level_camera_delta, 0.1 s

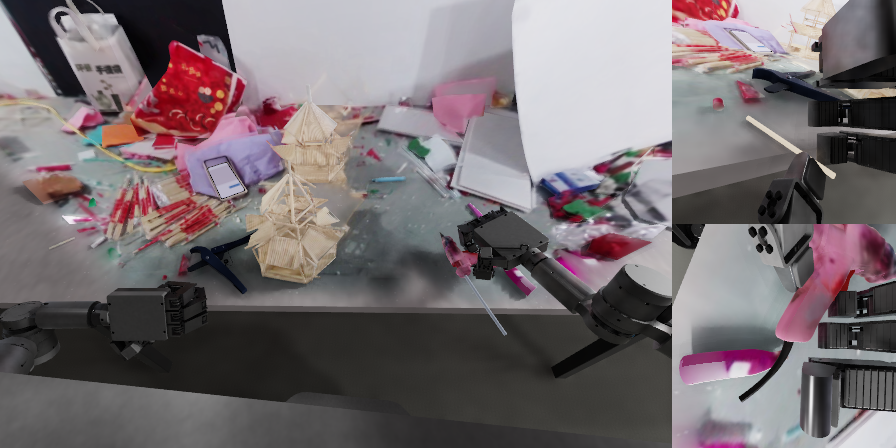R 334 638 426, 0 100 1, -17 1 -99, 23, tips -60 -75 128, -67 -110 133, -37 -113 121, -6 -90 64. L -340 678 328, 1 79 61, 92 -25 31, 2, tips -58 98 110, -54 107 107, -27 119 111, -11 105 32. Base. Head 5 50. Camera 679, -1 77 64, 100 1 0

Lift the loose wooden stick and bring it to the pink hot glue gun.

R498495498500500500487t501500500i500500500m500499500r500500500 L506485499499500500499 B500500500 E500500
